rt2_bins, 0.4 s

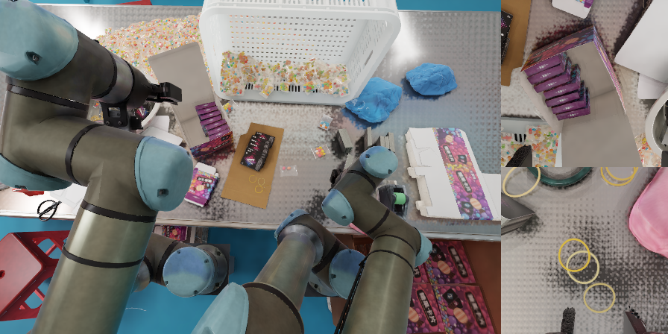R 244 -242 62, 1 0 -100, -98 -18 -1, 36. L 372 269 417, 46 1 -89, -2 100 0, 88. Camera 34 38 852, 37 2 -93, 1 -100 -2

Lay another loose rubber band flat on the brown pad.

0 128 127 124 128 128 128 147 128 128 128 128 128 128 0
